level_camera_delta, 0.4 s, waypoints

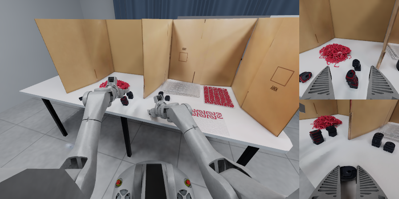R 18 551 697, -27 58 77, 94 0 34, 48. L -212 419 759, -2 41 91, 100 1 2, 118. Base. Camera 576, 0 55 84, 100 0 0

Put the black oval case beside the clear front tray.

R500502499500500500490 L500500500500500500501 B500500500
